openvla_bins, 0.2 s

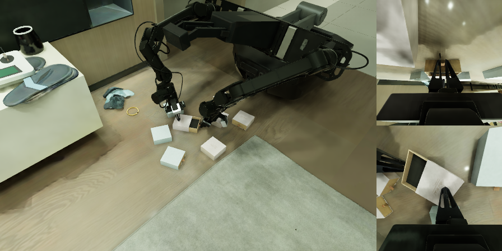R -52 -38 1273, 25 83 51, -95 30 -3, 0. L 71 -2 1278, -41 54 73, -24 71 -66, 10. Camera 948, 0 -69 -73

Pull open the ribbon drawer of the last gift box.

128 128 128 128 128 128 0 146 131 125 128 128 128 12
